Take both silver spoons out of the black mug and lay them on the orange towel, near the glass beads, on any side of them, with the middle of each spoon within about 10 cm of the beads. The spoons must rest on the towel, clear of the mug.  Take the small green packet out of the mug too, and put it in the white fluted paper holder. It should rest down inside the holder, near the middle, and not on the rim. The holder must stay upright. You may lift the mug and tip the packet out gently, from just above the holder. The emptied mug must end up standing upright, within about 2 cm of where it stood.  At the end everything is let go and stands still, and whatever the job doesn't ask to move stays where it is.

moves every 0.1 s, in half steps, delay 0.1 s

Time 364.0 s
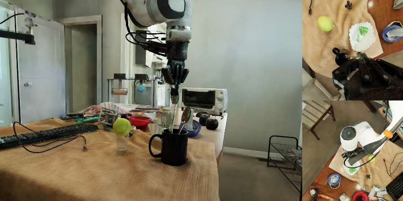C506 R520513422499600504571498570007e438413337

R472402517494502502493
R482436503494502502493
R494470493494502500493
R499490488494502500493
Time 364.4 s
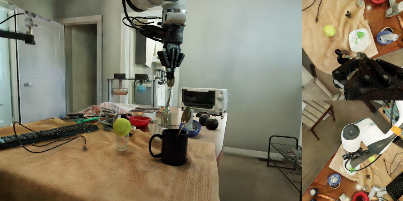C506 R516500426499600504571498570007e436411336

R499494490494502500493
R499494490494502502493
R499494490494502502493
R497494490494502502493
R497494490494502502493
R497494490494502502493
R497494490494502502493
R498494492494502502493
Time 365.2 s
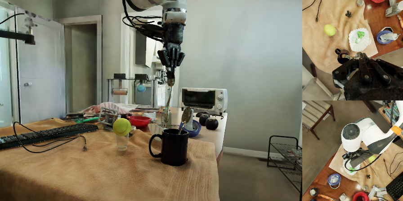C506 R517499425499600504571498570007e435411336

R498492494
R501492498
R502492499
R502494499
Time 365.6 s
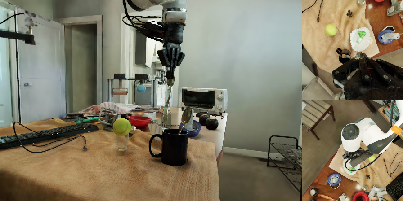C506 R516499424498600503572500570007e436411336

R500494500
R500494500
R501494502
R501494502
R501494502
R501494502
R500494500
R502494501
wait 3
